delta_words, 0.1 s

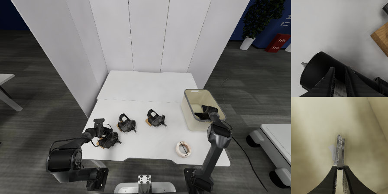R 520 843 543, 11 96 27, 91 2 -42, 7. L -313 818 413, -4 87 49, 100 0 7, 13. Camera 913, 1 72 69, 100 -2 0

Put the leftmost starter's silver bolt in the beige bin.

R right 4 down 13 away 1 tipnear 1 ccw 1 tipright 1 close 7 L down 6 near 7 tipnear 2 close 1
